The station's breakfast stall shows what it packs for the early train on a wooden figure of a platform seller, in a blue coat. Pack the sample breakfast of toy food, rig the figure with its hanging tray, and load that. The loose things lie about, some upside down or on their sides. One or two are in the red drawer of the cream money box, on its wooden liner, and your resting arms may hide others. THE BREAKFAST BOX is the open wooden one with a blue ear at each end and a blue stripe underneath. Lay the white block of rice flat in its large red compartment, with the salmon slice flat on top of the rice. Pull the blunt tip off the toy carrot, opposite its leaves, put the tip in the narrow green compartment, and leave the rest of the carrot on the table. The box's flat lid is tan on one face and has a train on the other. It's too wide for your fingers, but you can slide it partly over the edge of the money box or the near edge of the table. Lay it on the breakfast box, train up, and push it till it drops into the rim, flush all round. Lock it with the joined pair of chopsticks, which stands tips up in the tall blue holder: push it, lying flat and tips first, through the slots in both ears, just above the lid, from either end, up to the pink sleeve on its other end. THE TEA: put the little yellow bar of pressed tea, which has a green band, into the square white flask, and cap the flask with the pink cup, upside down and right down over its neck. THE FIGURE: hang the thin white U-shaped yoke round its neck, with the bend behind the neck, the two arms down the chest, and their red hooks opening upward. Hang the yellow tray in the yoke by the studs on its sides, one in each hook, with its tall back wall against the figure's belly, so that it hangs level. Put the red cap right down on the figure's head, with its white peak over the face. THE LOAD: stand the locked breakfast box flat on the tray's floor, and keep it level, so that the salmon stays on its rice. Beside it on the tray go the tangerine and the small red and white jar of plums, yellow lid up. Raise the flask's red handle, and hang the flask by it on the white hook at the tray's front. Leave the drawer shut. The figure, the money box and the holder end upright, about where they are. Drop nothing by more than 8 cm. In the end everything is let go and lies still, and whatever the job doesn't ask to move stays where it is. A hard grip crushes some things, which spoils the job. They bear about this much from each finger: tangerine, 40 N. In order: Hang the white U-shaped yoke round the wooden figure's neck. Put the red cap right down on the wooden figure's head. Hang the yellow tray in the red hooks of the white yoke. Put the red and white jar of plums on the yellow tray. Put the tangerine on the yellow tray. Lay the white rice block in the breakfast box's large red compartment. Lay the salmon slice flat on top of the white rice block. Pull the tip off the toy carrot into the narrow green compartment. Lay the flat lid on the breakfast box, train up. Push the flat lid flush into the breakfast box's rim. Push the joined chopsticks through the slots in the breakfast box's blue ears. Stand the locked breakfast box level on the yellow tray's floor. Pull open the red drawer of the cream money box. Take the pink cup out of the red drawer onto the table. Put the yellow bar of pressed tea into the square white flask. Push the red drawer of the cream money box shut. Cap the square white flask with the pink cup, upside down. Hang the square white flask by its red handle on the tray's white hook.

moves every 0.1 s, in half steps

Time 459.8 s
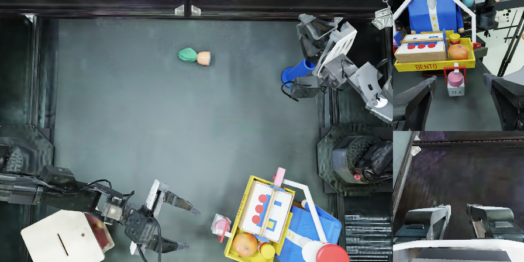C583 R558643326445526580516596480022 L506663215591524467466500406064

L502500512
L504502513
L504500513
L504502513
L504500513
L504500511
L504500511
L504502511
L504500513
L504502513
L504500511
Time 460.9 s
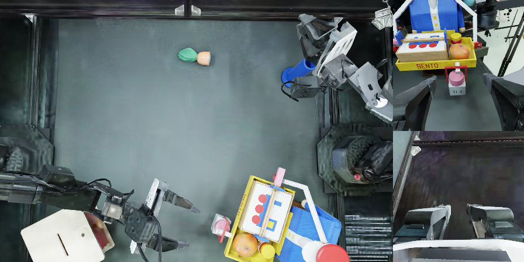C583 R558643326445526580516596480022 L506663216591525468467500406064

L503500507
L501502506
L503500507
L503500507
L503500507
L503500507
L503500507
L503500509
L503502507
L503500507
L503500507
L503500507
L503500507
L501500504
hold
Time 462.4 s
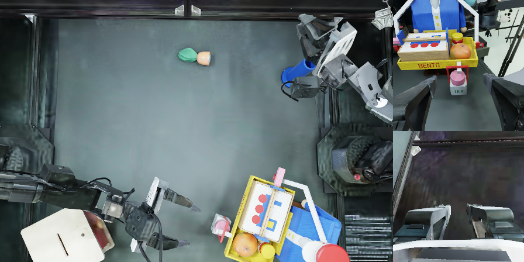C583 R558643326445526580516596480022 L506663217591525468467499406064

hold
hold
hold
hold
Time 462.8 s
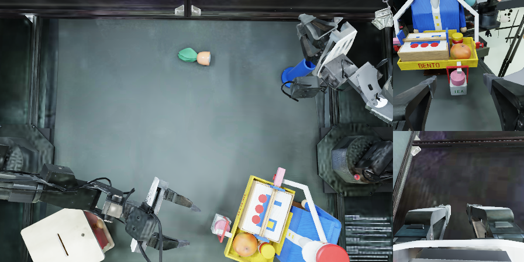C583 R558643326445526580516596480022 L506663217592525468467499406064

hold
hold
hold
hold
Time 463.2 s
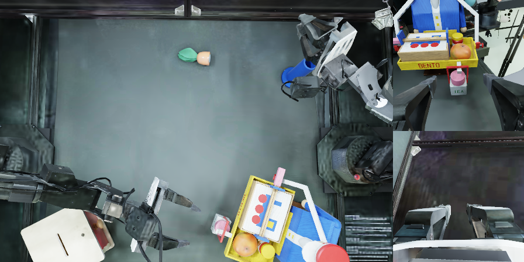C583 R558643326445526580516596480022 L506663217592525468467499406064

done
